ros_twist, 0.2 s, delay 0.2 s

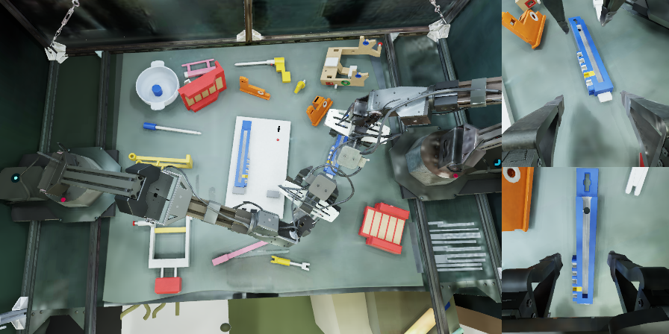R 78 -245 51, 1 2 -100, -40 -91 -2, 51. L -21 -173 35, 72 -52 -47, -59 -81 -1, 63. Camera -204 20 861, 26 -1 -97, -6 -100 -1

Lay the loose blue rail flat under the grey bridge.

right_twist: {linear: {x: -0.001, y: 0.002, z: 0.001}, angular: {x: 0.00, y: 0.00, z: 0.00}}
right_gripper: {position: 0.050}
left_twist: {linear: {x: -0.001, y: 0.000, z: 0.002}, angular: {x: 0.00, y: 0.00, z: 0.00}}
left_gripper: {position: 0.063}
